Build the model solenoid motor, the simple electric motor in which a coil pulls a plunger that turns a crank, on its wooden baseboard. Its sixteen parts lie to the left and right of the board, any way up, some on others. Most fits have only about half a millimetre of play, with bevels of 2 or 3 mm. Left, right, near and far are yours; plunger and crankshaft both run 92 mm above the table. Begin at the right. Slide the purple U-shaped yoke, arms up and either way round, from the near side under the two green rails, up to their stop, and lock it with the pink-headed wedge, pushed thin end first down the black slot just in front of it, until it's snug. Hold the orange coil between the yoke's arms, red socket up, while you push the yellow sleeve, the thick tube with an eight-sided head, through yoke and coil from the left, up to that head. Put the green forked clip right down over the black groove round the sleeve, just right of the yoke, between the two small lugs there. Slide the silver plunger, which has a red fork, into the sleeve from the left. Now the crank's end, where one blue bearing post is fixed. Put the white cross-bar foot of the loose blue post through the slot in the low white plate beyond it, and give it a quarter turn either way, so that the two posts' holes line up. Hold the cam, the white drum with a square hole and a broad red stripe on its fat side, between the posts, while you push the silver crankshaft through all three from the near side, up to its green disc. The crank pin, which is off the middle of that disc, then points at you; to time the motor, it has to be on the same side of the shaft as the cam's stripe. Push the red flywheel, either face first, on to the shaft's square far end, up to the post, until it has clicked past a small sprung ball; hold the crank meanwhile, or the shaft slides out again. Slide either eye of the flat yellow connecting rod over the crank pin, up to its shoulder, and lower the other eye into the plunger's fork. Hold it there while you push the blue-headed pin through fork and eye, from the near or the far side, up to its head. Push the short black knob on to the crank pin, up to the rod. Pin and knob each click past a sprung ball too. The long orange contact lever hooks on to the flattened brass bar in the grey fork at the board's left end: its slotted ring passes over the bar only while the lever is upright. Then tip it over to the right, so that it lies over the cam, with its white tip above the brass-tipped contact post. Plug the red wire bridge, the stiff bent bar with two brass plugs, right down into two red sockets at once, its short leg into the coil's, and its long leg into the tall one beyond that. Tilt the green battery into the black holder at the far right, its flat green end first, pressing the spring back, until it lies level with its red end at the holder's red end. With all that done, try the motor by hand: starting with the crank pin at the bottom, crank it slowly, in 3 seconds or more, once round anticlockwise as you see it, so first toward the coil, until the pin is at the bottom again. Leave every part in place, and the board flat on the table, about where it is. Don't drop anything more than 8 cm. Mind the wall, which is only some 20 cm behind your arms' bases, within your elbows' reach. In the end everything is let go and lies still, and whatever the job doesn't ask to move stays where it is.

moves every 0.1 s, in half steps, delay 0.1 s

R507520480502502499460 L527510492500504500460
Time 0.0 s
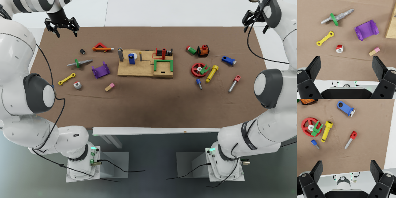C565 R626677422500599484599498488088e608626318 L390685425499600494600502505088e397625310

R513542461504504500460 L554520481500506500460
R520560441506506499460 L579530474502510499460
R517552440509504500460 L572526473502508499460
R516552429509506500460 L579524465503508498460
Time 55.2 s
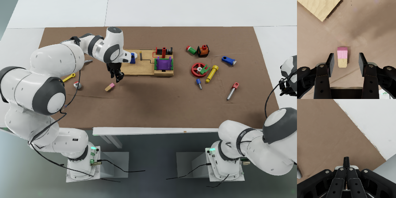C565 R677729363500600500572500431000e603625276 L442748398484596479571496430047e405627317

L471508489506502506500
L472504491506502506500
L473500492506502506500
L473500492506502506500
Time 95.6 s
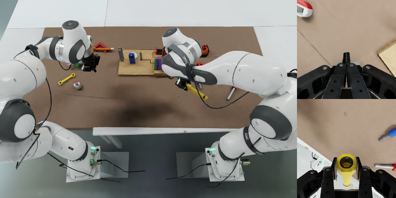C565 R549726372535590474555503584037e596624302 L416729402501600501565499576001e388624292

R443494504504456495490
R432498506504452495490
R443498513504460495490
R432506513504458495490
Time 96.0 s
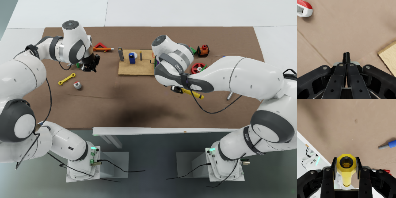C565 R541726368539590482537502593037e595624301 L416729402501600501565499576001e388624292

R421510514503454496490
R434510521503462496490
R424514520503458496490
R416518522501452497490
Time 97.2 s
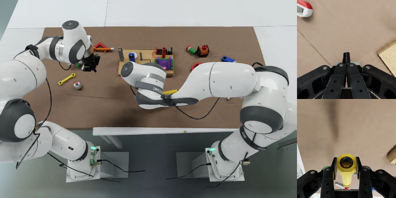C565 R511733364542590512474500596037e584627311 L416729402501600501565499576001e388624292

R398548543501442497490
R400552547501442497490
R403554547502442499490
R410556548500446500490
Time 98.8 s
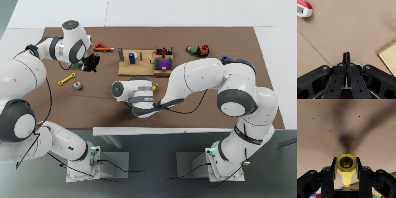C565 R489755371530590531426502567037e571637326 L416729402501600501565499576001e388624292

R475512525
R475508525505498502490
R475506525506498503490
R478506519
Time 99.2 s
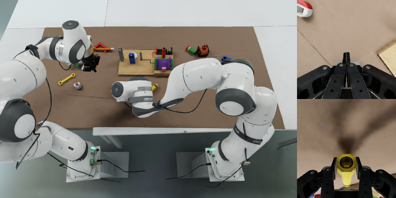C565 R488756373530590532425502566037e570638327 L416729402501600500565499576001e388624292

R486506512
R492504507
hold
hold
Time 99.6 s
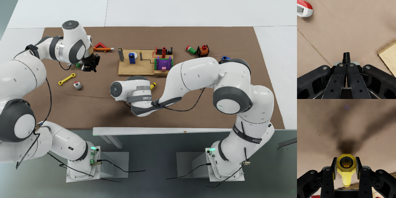C565 R485757375529590533425500566037e569639328 L416729402501600500565499576001e388624292

R503496498
R503496498
R505496497
R505496497
R505496497
R505496497
R505496497
R506496499
R506496499
R506496499
R506496499
R506496499
R504498500
hold
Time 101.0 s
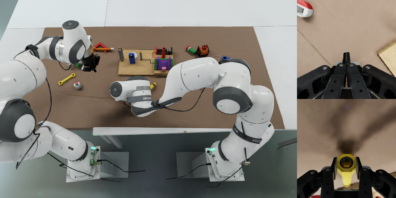C565 R485757375529590533425499566037e569639328 L416729402501600500565499576001e388624292

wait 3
R498504501
R498508501
R498512501
R498516501
R498518501
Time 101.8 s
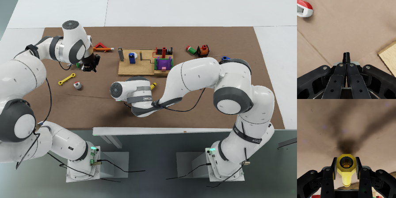C565 R486757374529590534425499566037e569639328 L416729402501600500565499576001e388624292

R497520502
R495518503
R491516505
R490514506
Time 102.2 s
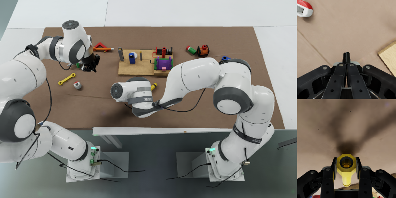C565 R487758374530589534425500567037e569639328 L416729402501600500565499576001e388624292

R490514506
R490514506
R490514506
R490514503
R492512502
R494508501
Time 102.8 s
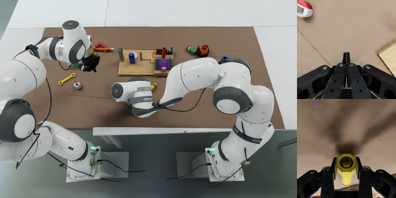C565 R486759374529590534425499566037e569639328 L416729402501600500565499576001e388624292

R494504501
R494504501
R498502501
R502500499
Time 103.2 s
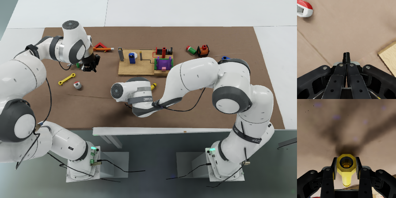C565 R486759375529590534425499566037e569640329 L416729402501600500565499576001e388624292

R503500498500500500516
R503500498500500500516
R503500498500500500516
R503500498502500499509
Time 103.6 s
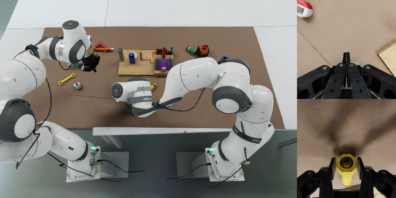C565 R486759375529590534425499566048e569640329 L416729402501600500565499576001e388624292

R504498500
R504496500
R503496498
R503496498
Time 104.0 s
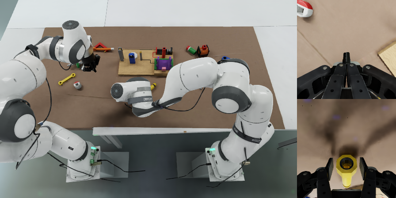C565 R486760375529590534425499566053e568640329 L416729402501600500565499576001e388624292

R503496498
R503496498
R503496498
R503496498
R503496498
R503496498
R503496498
R504496500
R504496500
R504496500
R503496501
R503496501
R503496501
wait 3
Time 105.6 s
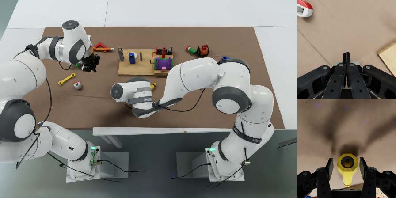C565 R486759375529589534425499566053e569639328 L416729402501600500565499576001e388624292

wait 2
R493480492
R484458484
R484438479499508503500
R484424475497518504500
R496436484496534509500
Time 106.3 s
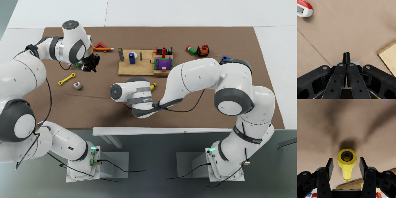C565 R486754374529588536426497567053e570638327 L416729402501600500565499576001e388624292

R506454494493546513500
R516472505492552514500
R523482512492556514500
R529486518492556514500
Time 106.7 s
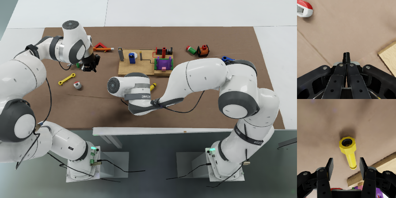C565 R488746374532589531441492581053e572636324 L416729402501600500565499576001e388624292

R530486520493556516500
R532482521493556516500
R535480522494558515500
R540478523494558515500 L517502493498516501500
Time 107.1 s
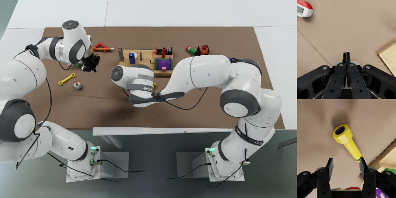C565 R493744379533591523466489594053e574635324 L416729402501600500565499576001e388624292

R541480525494558515500 L533504486498532501500
R542480527494556515491 L550506479497546499540
R545482528496556514491 L560506476497554499540
R548482528496556514492 L569506471497556499540
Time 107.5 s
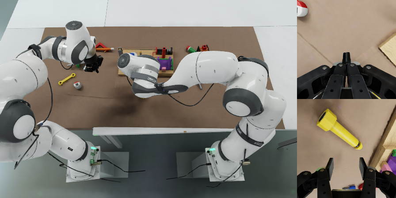C565 R501741385533593515495486599048e578633324 L420729401500600500574500567008e388624292

R551484529496558514500 L576508467497556499540
R553484530496558514500 L583508463497556499532
R556484531496556514500 L588510460497556499520
R538490518495540512500 L563510469496542497508
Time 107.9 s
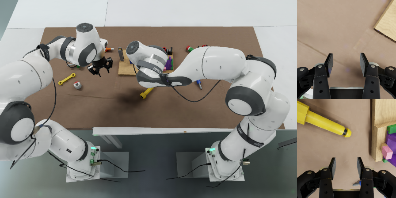C565 R509738392532595507524485596044e581632324 L432729397499600499590501544055e388624293

R537490516495538512500 L565510468496540497500
R537492516495542512500 L569510468496542497500
R527494512496536509500 L561508473495536496500
R534492520497538511500 L572508469495538496500
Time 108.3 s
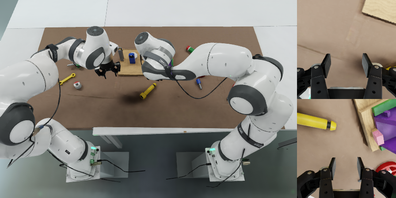C565 R517736397530595502543484589044e584631324 L441730392498600498597503525058e389624294

R539492524495542512500 L581508469495540496500
R530492517495536512500 L572508473494534494500
R536492523495538512500 L580510471494538494500
R538490527497542511500 L585512471494542494500
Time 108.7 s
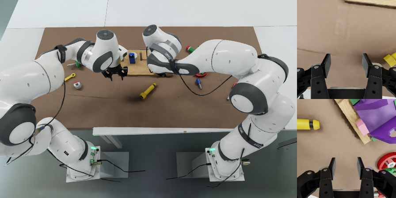C565 R523735402527596498559485579044e586630324 L451731388496600498600504508058e391623295

R530492520497536511500 L573510475494536494500
R534492524497540511500 L581514473494538494500
R537490530495544512500 L587516472494542494500
R527492524495536512500 L572514478494534494500
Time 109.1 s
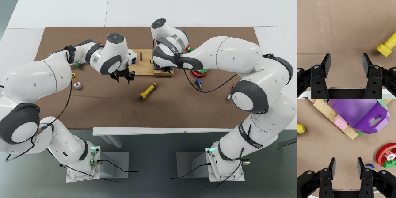C565 R531733408524597495574485566044e588630324 L461732384495600497599504489058e394623298

R534490532495538512500 L578518475494538494500
R535488538498544513500 L582522475493542492500
R541486546498552513500 L587528472493550492500
R550486552496556514500 L592534472493552492500
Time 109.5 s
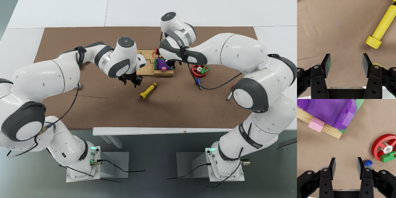C565 R539732413521597492586486549044e590630325 L471735380494600497595504469058e398624301

R551486554496556514500 L586540473494554494500
R550488557497556515500 L579544477494554494500
R546492557497556515500 L563548481494546494500
R542494559496556514500 L550552486493538492500
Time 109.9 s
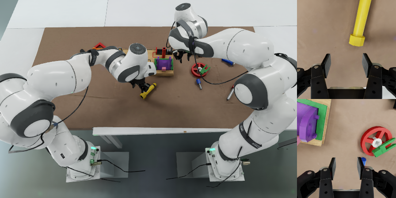C565 R549730420516598489596488526044e593630326 L480739376493600497585504448058e403624304

R541498562496556514500 L532550491495524491500
R539500565496556514500 L520548496496514493500
R536504569496556514500 L514532497496506493500
R536506569496558514500 L510518494496504493500
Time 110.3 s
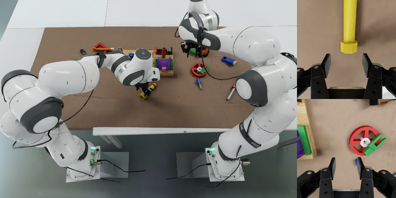C565 R561728428508599487599491494044e596630329 L485747375493600497576504435058e409625308

R534508570494558515500 L510508494496504493500
R534508570494556515500 L510502494498502492500
R533510568494556515500 L510502494498502492500
R532510569496556514500 L510502494498502492500
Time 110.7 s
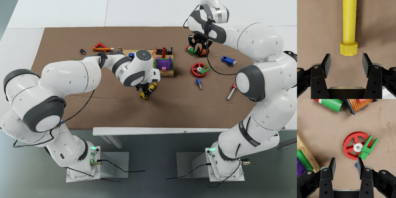C565 R571727436502599486594493466044e598632333 L485748375492600496576503435058e410626309

R531510568497556515500 L506502494496502493500
R530510566497556515500 L502502495
R528510567497556515500 L498504497
R528512567497556515500 L495504498
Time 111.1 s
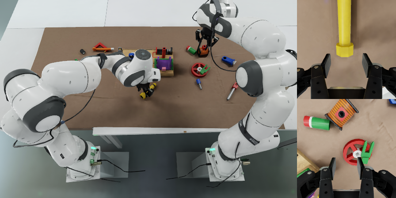C565 R579727443495599487580496440044e600634337 L487748374495600495575500434058e410626309

R524514564497556515500 L493502499
R523516565497554515500 L494500501
R519518563497554515500 L497498502
R517518564497556515500 L498496501
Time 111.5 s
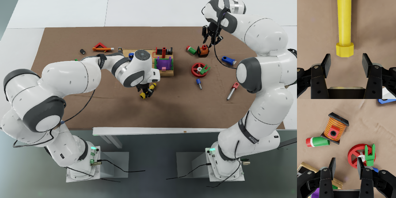C565 R586728449488599488560498420044e602636340 L487749374496600495575500434058e410626309

R516520562497556515500
R513522561500556516500 L499496498
R506528556502550515500 L499496498
R500532550501542513500 L499496498
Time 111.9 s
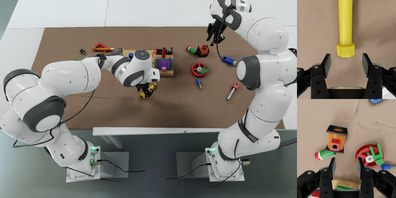C565 R591729454482598491535498406044e604638343 L486749374496600495575500434058e410626309

R494534542501532513500 L499496498
R490528535501520511500
R485528531503512510500
R482528526503508510500
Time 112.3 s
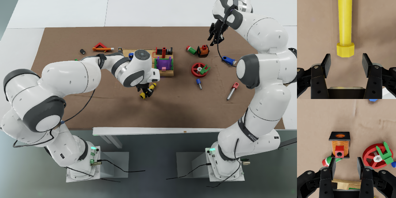C565 R593732457479598493521498402044e605639345 L486749374496600495575500434058e410626309

R481528524503504510500
R479532521503504510500
R479530521502502508500
R479526521502502508500
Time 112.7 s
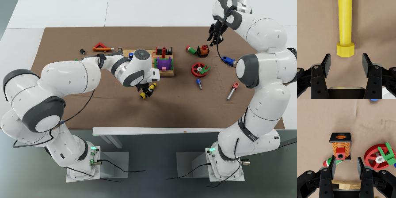C565 R593734457478597494519498402044e605639345 L487749374496600495575500434058e410626308

R479520521502502508500
R480516522503502510500
R480514522505502509500
R486514519504502507500
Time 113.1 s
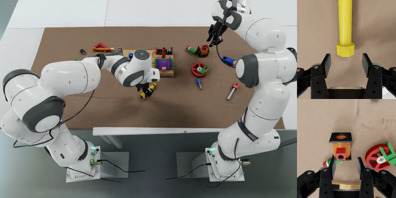C565 R592735458477597494518498402044e605640346 L486749374496600495575500434058e410626308

R492510514
R496504509
R500498504
R502494503
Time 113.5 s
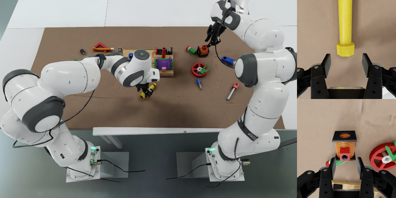C565 R590738460475597495517500401044e604641347 L486749374496600495575500434058e409626308

R502494503
hold
hold
hold
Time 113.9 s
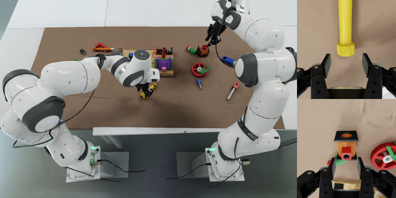C565 R590737460475597496517500401044e605641347 L486749374496600495575500434058e409626308

R500502496
R500502496
R500502496
hold
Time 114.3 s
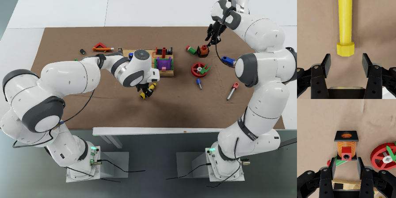C565 R590737460475597496518500402044e605641347 L486749374496600495575500434058e409626308

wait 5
R497516499 L500516500
R493528499 L500530500
R490538499 L500540500
R491534500 L504538503
R492532502 L507540505
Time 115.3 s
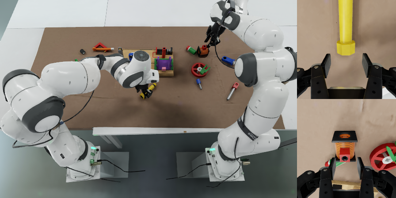C565 R589739460474596494518499402044e605641348 L485750373495600494575500434058e409626308

R493526504 L509540509
R492524502 L512542509
R492522502 L513542511
R492524502 L513542511
